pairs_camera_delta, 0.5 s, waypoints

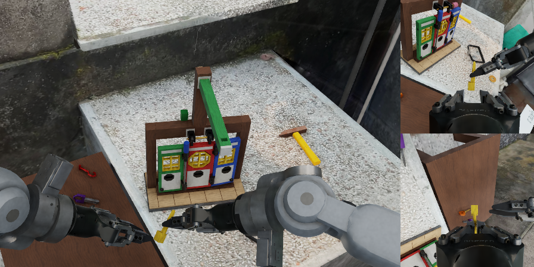R -64 178 827, -78 23 58, -62 -31 -72, 6. L -106 187 795, 62 31 72, 68 25 -69, 31. Camera 869, 7 -72 -69

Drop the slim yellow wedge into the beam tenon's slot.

R: position x=+0 y=-2 z=+1 rotation rx=+0.2 ry=+0.1 rz=-0.1 grip=-6 | L: position x=+28 y=+10 z=+33 rotation rx=+2.2 ry=-1.9 rz=+2.4 grip=-1
